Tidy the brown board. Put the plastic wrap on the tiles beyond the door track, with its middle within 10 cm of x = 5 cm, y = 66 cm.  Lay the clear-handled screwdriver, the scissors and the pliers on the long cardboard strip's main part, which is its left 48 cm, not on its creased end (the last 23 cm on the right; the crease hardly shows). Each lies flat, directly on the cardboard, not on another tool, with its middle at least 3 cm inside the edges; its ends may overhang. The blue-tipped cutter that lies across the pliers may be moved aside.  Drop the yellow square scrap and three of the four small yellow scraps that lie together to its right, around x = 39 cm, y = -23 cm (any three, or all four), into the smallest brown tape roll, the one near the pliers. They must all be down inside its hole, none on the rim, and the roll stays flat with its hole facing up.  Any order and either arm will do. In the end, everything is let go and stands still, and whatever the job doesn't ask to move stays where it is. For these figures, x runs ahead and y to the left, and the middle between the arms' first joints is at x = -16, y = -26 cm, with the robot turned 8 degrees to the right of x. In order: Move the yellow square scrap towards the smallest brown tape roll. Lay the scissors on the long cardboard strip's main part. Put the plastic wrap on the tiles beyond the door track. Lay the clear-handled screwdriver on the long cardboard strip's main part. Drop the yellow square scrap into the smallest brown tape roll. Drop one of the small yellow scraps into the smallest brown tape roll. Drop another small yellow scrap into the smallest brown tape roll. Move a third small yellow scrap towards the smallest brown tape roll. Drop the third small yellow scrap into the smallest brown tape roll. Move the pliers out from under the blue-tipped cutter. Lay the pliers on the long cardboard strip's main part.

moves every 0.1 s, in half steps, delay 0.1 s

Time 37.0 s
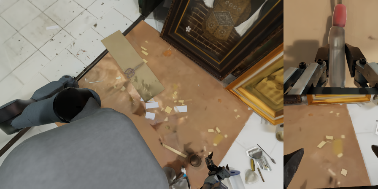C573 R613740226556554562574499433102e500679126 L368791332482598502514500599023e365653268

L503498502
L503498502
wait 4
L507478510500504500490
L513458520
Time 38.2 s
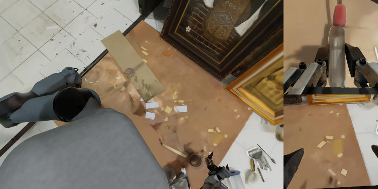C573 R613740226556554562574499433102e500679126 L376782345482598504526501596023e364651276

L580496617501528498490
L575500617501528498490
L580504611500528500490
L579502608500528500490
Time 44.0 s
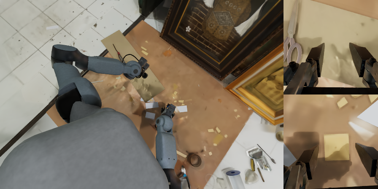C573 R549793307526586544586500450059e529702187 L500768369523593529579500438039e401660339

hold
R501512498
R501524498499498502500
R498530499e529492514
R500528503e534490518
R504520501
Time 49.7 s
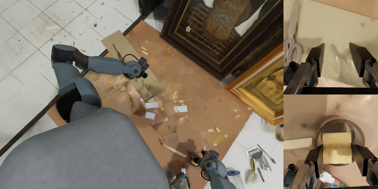C573 R592788215500600500587500450044e583641158 L500768369523593529579500438039e401660340

R503504500499500502507
Re510486517
Re510486517
R502498497
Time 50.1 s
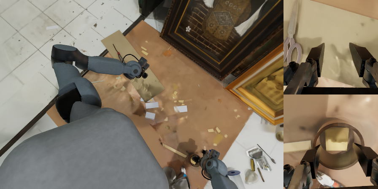C573 R592788215499600500587501450052e584640161 L500768369523593529579500438039e401660340

hold
hold
hold
hold
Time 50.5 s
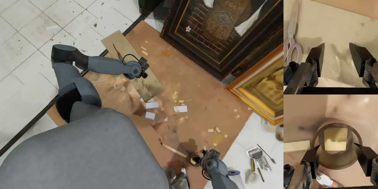C573 R593788215499600500587500450052e584640162 L500768369523593529579500438039e401660340

hold
hold
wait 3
R498484516502498497500
R496466532505496496500
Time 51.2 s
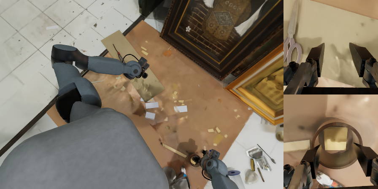C573 R592788215500600500587500450052e585639162 L500768369523593529579500438039e401660340

R489460579514492495500
R486464617520488490500e515488536
R477474639523486489500e517498555
R475482635522484491500
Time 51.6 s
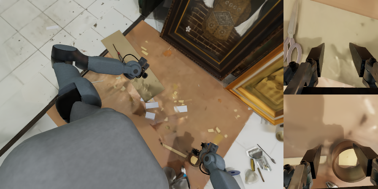C573 R590781233505599511590500456052e586638166 L500768369523593529579500438039e401660340

R478490631522486491500
R479494636523486489500
R479498633522486491500
R480500632522486491500
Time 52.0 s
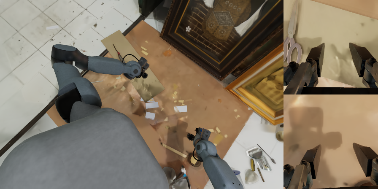C573 R585779261510596527594500466052e587642178 L500768369523593529579500438039e401660340

R484504633523488492500
R481506633522488494500e484552553
R483510631522486494500e478558553
R481514633524488495500
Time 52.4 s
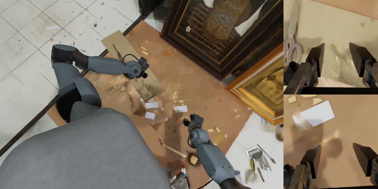C573 R581779289511589544597500476052e585650191 L500768369523593529579500438039e401660340

R484524630524488495500
R486532627522488497500
R492548606518490496500
R499558586515494496500e440572558
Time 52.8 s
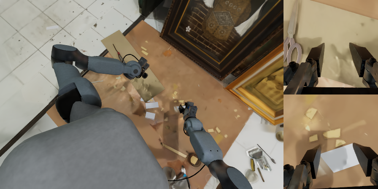C573 R576783316508580560599501486052e579660205 L500768369523593529579500438039e401660340

R504558545507498498500e448562534
R510552513
R513528500
R508510499
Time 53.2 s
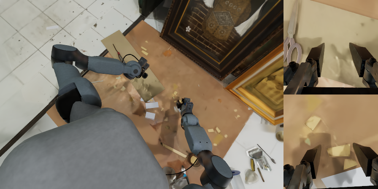C573 R575792325507577564599500488052e570670213 L500768369523593529579500438039e401660340

hold
hold
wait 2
R500512497502496501500
R498522496503490500500
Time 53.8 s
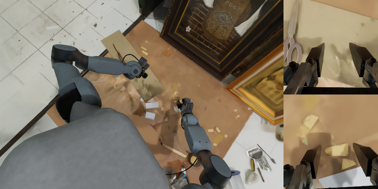C573 R576793326507577564599500488052e570671213 L500768369523593529579500438039e401660340

R502530491498492499500
R503532490
R502520494
R501516496e486516495
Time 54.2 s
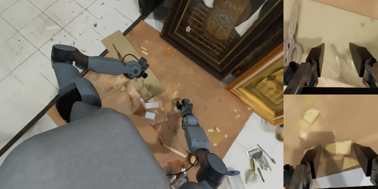C573 R575798325504576564600500493052e567673215 L500768369523593529579500438039e401660340

R502508497500498500482e490512493
R501506496500500500482
R499506494500500500487
R498506493499500502491
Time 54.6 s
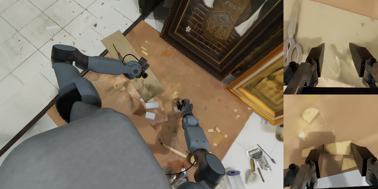C573 R576798326504576565600500494043e566675215 L500768369523593529579500438039e401660340

R498506493497500500491
R499506492497500500491
R499494494
R499482494
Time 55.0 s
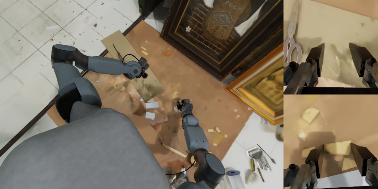C573 R576798325504576565600500494043e566675214 L500768369523593529579500438039e401660340

R501470498
R502460507
R501472508
R501484508e503500490
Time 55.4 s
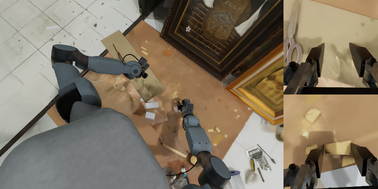C573 R575794324504577564600500494043e569672212 L500768369523593529579500438039e401660340

R502494504e499504492
R502496501
R500496503
R502496504
